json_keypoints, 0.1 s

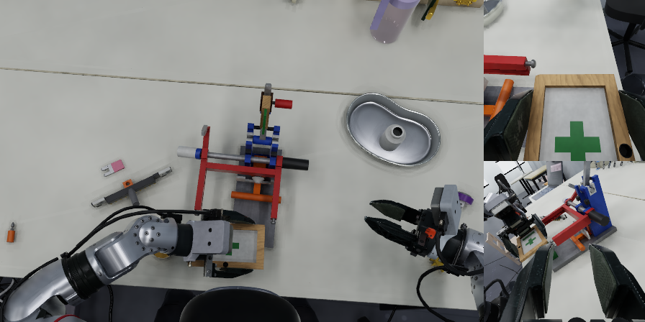R 233 -191 143, 37 92 -11, 80 -38 -46, 31. L 183 -3 73, 2 -89 -45, -100 0 -5, 71. Camera 68 2 925, 29 1 -96, 5 -100 0
{"right": {"points": [188.2, -301.2, 155.4, 212.4, -181.0, 154.4, 253.2, -200.1, 130.8]}, "left": {"points": [180.5, 104.9, 126.4, 137.3, -2.4, 70.7, 228.5, -2.6, 75.2]}}

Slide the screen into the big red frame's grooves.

{"right": {"points": [188.3, -301.3, 155.4, 212.0, -180.8, 154.7, 253.6, -200.3, 130.6]}, "left": {"points": [186.5, 95.7, 122.9, 155.7, -9.6, 68.1, 205.9, -13.2, 70.1]}}
